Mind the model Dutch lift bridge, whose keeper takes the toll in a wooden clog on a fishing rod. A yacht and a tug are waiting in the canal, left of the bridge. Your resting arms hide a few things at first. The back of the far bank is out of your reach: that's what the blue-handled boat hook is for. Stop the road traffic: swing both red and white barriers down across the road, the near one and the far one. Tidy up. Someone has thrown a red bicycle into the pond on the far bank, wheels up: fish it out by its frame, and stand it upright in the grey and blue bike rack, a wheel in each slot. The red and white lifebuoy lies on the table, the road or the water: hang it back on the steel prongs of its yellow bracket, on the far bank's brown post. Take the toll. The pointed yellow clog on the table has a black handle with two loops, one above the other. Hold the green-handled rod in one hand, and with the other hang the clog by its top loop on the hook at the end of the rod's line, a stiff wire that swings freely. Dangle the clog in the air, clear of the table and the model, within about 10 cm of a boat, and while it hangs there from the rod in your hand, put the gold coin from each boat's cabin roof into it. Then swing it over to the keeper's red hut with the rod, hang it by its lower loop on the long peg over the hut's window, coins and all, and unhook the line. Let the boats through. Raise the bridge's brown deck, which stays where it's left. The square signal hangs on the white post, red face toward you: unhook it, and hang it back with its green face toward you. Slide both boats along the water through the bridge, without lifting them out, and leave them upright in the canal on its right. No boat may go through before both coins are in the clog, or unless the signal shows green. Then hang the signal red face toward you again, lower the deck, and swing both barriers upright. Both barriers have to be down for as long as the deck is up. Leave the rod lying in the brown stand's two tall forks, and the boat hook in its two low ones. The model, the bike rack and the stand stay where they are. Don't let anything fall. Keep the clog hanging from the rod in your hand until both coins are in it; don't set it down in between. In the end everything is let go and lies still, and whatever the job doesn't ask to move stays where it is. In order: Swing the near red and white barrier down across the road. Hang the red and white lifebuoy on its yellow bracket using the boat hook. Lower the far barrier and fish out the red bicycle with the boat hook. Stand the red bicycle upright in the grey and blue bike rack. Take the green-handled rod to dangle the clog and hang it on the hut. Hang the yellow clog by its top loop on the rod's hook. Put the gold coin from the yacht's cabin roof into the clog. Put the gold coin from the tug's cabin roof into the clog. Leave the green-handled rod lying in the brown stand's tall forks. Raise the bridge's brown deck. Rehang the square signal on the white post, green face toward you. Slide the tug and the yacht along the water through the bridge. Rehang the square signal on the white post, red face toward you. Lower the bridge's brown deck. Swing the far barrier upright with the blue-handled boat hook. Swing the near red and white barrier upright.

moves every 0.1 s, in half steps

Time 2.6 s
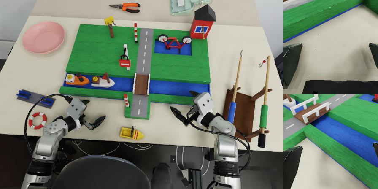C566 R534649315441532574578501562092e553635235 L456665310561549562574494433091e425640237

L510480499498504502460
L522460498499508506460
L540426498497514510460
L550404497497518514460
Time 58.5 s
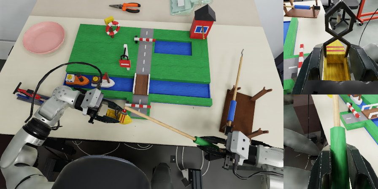C566 R539632274411534531533498594018e566612214 L484633293593526473472499404031e420622262

L529512489
L527510489
L525510489
L521514492
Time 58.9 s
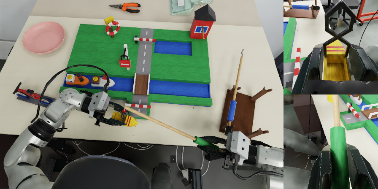C566 R539632274411534531533498594018e566612214 L488634291593526473472499404031e421624263

L517518492
L514520495
L512520495
L508514495
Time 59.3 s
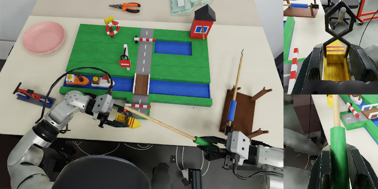C566 R539632274411534531533498594018e566612214 L490637291593526473472499404031e422625263

L504510498
L502506498
L502504498
L502504498
L502504498
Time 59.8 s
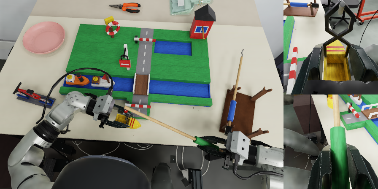C566 R539632274411534531533498594018e566612214 L490637290593527473472499404031e423626263

hold
hold
hold
L502500498498502500520
L502500498498502500520
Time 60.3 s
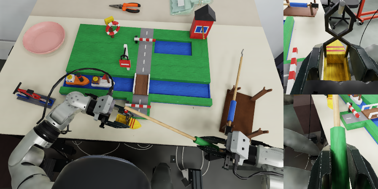C566 R539632274411534531533498594018e566612214 L491638290592527473472499404040e423626263

L500500500500502500517
hold
hold
hold
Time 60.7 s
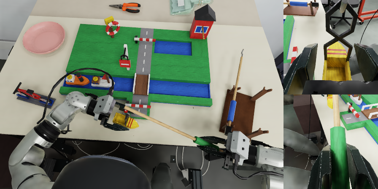C566 R539632274411534531533498594018e566612214 L491638291592527473472499404049e423626263

hold
L477490506500494500500
L453484515500490500500
L430474525500484500500
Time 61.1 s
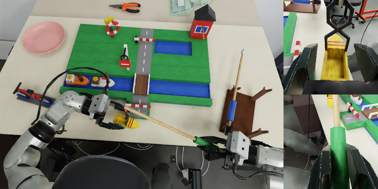C566 R539632274411534531533498594018e566612214 L486637292593528476475499403049e420624261

Re504480502 L423470530500480500500
Re506476501 L411482549499464510500
L404490562500452516500
R487496511500504502490 L403498574498444522500
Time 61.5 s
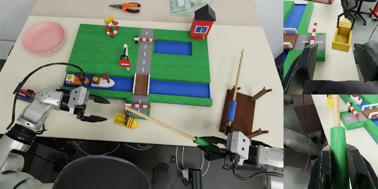C566 R539632274412534532533498594018e566610214 L470635300593536495495498400049e414618257

R478496518498508498490 L404502578499442526500
R466494524498510498490 L412508585497440528500
R464494524498510498490 L419516591495440529500
R464492526500510498490 L436528597491442529500
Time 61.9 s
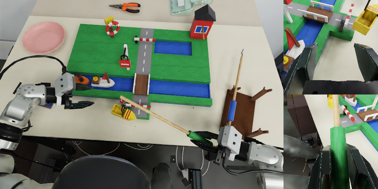C566 R534631279414535537539498592018e567609214 L457636314583550524528498404049e413613257

R464492524500510498490 L448540600485444532500
R462494524498510498490 L460548597481448530500
R460494524498510498490 L461554592479448530500
R460494524498510498490 L463550574483456526500
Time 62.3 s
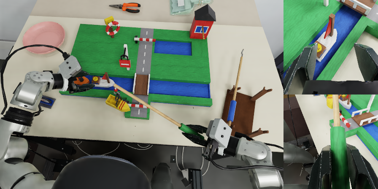C566 R528630283417536543546498589018e567608216 L454641330565564540553498416049e419613266

R460496524498510500490 L466544558484464524500
R460496524498510500490 L471528531491478515500
R460498522496510498490 L479516514495488509500
R464506520496510498490 L484508504499494506500
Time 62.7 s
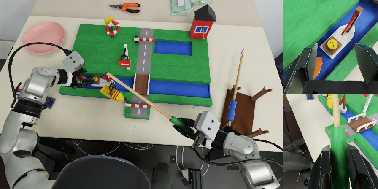C566 R522628288420536548551497586018e568607220 L451645336556571543563498422049e423613271

R466512520496510498490 L490504503
R473524515496510500490 L492502503
R477534510496508498490 L494500503
R486542503496506500490 L496498502
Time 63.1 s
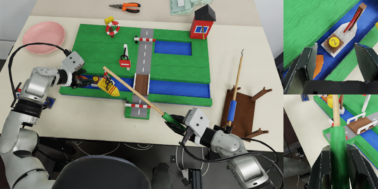C566 R517632291423536552556499583018e568609223 L450646336555572543563499423049e423612271

R490542503 L496498502
R494542501500504498490
R496540504
R498528502
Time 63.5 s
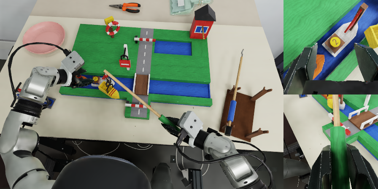C566 R516638291424537553557500582018e567612224 L450646336554572544564499423049e423612271

R500516500
R502506500
hold
hold
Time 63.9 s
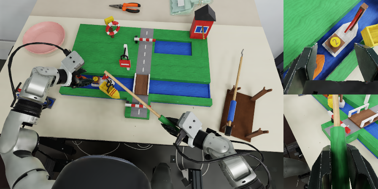C566 R516639292424537553557500582018e567613224 L450646336554572544564499423049e423612271

hold
hold
hold
hold
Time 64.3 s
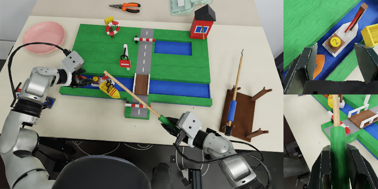C566 R516639292424537554557499582018e567613224 L450646336554572544564499423049e423612271

hold
hold
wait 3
L506518503500500500477
L515534509500500500477
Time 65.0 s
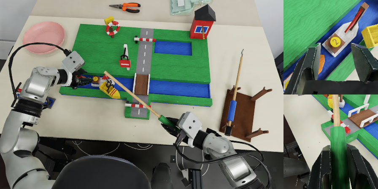C566 R516639292424537554557499582018e567613224 L450647336554572544564499423034e424613271

L519544512500500500487
L517546510
L511540507
L509536505
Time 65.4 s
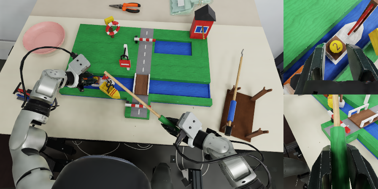C566 R516639292424537554557499582018e567613224 L453653338554572544564499423027e427616273

L506524501
L504514500
L502508498
L504508498
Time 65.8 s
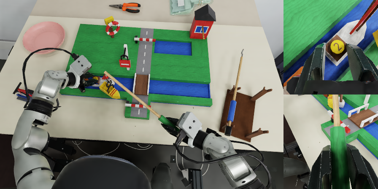C566 R516639292424537554557499582018e567613224 L453655339554572544564499423027e427616273

L504506498
L504506498
L504504498
L502504498
L502504498
hold
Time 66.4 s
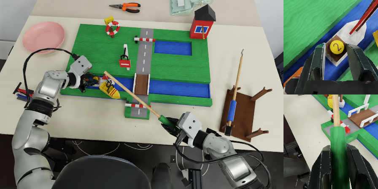C566 R516639292424537554557499582018e567613224 L453655339554572544564500423027e428617273

hold
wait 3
L502502500500500500473
L502502500500500498473
L502502498498500498484
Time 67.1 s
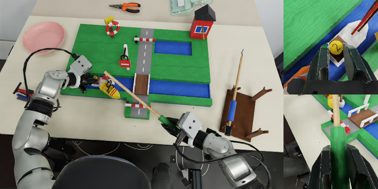C566 R516639292424537554557499582018e567613224 L453655339553572546565501424017e428617273

L502502498498500498484
L502502498498500498484
L500482498
L500462498
L507448485503510494490
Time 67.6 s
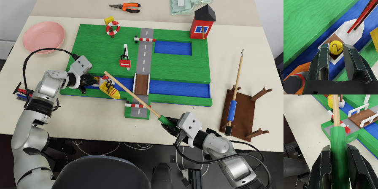C566 R516639292424537554557499582018e567613224 L453654337554573542564498423017e427616272

L512434479514520484490
L524438459521532474490
L533442448527542467490
L537446452529542465490
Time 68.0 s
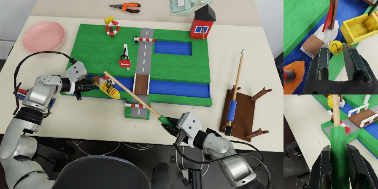C566 R516639292424537554557499582018e567613224 L456650328570563534548494413017e421617267

L538446460529538467490
L534460482524524477490
L532474499519514486490
L531486513513504493490
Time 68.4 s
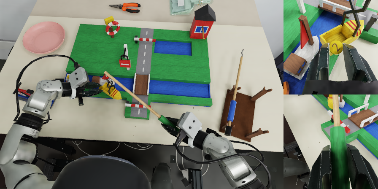C566 R516639292424537554557499582018e567613224 L463647324582550527534496406017e420620264

L528494517510500495490
L514494517508498499490
L502490516508498501490
L495486513508498501490
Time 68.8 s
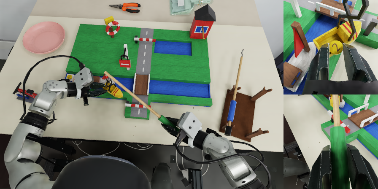C566 R516639292424537554557499582018e567613224 L466648324583549527533495406017e422621266

L497484512508498501490
L497484510508498499490
L497484510508498499490
L497486508506498499490
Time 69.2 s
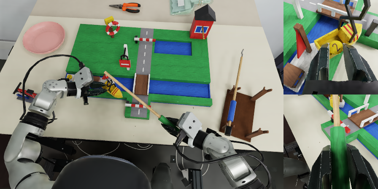C566 R516639292424537554557499582018e567613224 L466648325583549528533497406017e422621266

L497490506
L498492504
L498494502
hold
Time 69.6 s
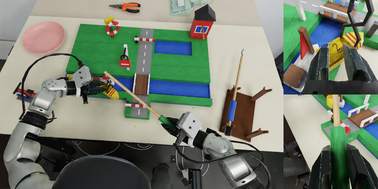C566 R516639292424537554557499582018e567613224 L466647326583548529534499406017e422621266

hold
hold
hold
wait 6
L500500500500500500514
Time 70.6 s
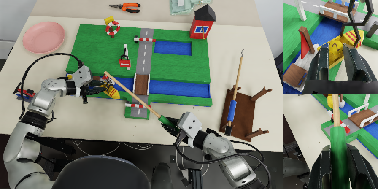C566 R516639292424537554557499582018e567613224 L466646326583548529534499406018e422621266

L500502500500500500511
L500500500500500500508
hold
hold
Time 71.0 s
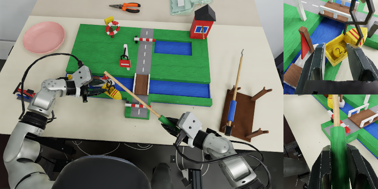C566 R516639292424537554557499582018e567613224 L466646326583548529534499406027e422620266

hold
L477484492
L454468485
L413468493
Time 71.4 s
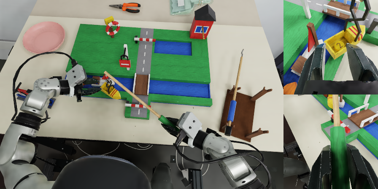C566 R516639292424537554557499582018e567613224 L460643325581549530535500406027e420618265

L390480503
L372496521496488500500
L364508530493474509500
L394522529485456514500
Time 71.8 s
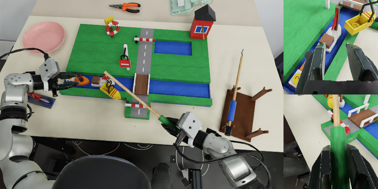C566 R516639292424537554557499582018e567613224 L439640330578549538543500410027e420614267

L420530526480442516500
L446532522476436521500
L464518526480434516500
L472514525481436514500
